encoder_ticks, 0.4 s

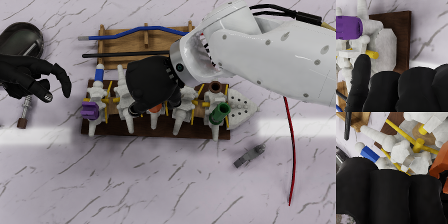R joints -26 -65 -1 -78 -81 -41 -15, 412 40 93, -1 -5 -100, -6 -100 5, 49, tips -30 -107 212, -18 -170 208, -24 -125 103, -9 -127 94, 10 -120 89. L joints 57 -46 -55 -58 -8 -11 -68, 406 239 112, -59 -80 -10, 50 -27 -82, 43, tips -15 132 200, -7 180 194, -15 136 94, 0 135 82, 16 127 79. Camera 151 -2 700, 35 2 -93, 0 -100 -2
1751,1314,2036,1164,1131,1582,1872,49,-30,-107,212,-18,-170,208,-24,-125,103,-9,-127,94,10,-120,89,2702,1528,1421,1384,1961,1924,1269,43,-15,132,200,-7,180,194,-15,136,94,0,135,82,16,127,79

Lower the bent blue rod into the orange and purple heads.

1768,1331,2049,1128,1168,1566,1905,53,-30,-107,212,-18,-171,208,-24,-125,103,-9,-127,94,10,-120,89,2702,1528,1421,1384,1961,1924,1269,45,-14,132,200,-7,180,194,-15,136,94,0,136,82,16,127,79
